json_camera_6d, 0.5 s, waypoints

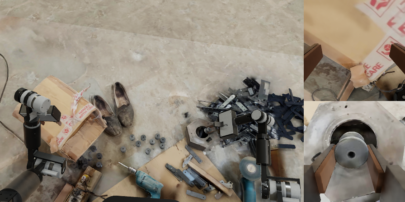R 324 164 1399, -61 33 72, 6 -89 45, 30. L -478 106 1186, 1 43 90, 100 4 -3, 74. Camera 1445, 1 -45 -89
{"right": {"position": [0.324, 0.164, 1.399], "rotation": [-0.787, -0.321, -0.527, 0.059, -0.889, 0.454], "gripper": 0.030}, "left": {"position": [-0.478, 0.106, 1.186], "rotation": [0.047, -0.900, 0.433, 0.999, 0.039, -0.029], "gripper": 0.074}}

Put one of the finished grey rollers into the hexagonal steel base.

{"right": {"position": [0.301, 0.171, 1.422], "rotation": [-0.788, -0.319, -0.527, 0.058, -0.890, 0.453], "gripper": 0.020}, "left": {"position": [-0.478, 0.106, 1.186], "rotation": [0.047, -0.900, 0.433, 0.999, 0.039, -0.029], "gripper": 0.074}}
